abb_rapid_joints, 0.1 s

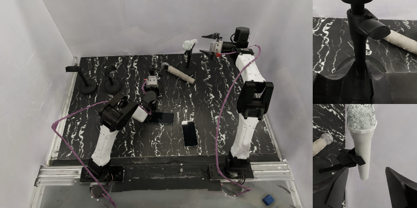R joints -6 126 113 -11 -73 -79, 579 -209 273, 36 92 -14, 56 -9 83, 66. L joints -38 128 57 71 -35 -3, 480 53 90, 100 -5 1, -5 -100 6, 15. Camera -176 27 962, 51 1 -86, -2 -100 -2
T_ROB_R: MoveAbsJ [-6.0,125.6,112.6,-11.3,-72.6,-79.3], vmax, fine, tool0;
T_ROB_R: g_MoveTo 66.3;
T_ROB_L: MoveAbsJ [-37.9,127.5,56.7,71.3,-35.1,-2.7], vmax, fine, tool0;
T_ROB_L: g_MoveTo 15.4;

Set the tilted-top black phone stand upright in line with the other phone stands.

T_ROB_R: g_MoveTo 66.4;
T_ROB_L: MoveAbsJ [-35.4,127.7,57.2,72.0,-42.7,-1.8], vmax, fine, tool0;
T_ROB_L: g_MoveTo 0.0;
